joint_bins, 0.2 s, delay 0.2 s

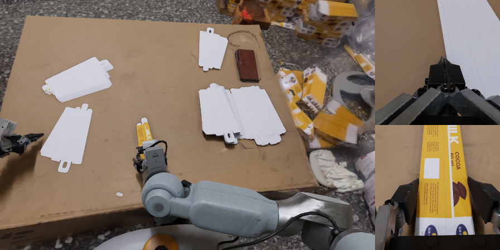R joints -38 68 -45 98 70 -15 67, 413 17 19, 64 8 -77, 11 -99 0, 56. L joints 40 -29 21 -69 -60 7 29, 504 359 22, 55 -48 -68, -50 -85 20, 0. Camera 121 35 804, 44 -19 -88, -13 -98 15

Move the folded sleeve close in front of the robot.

128 129 128 127 128 128 128 200 128 128 128 128 128 128 128 0
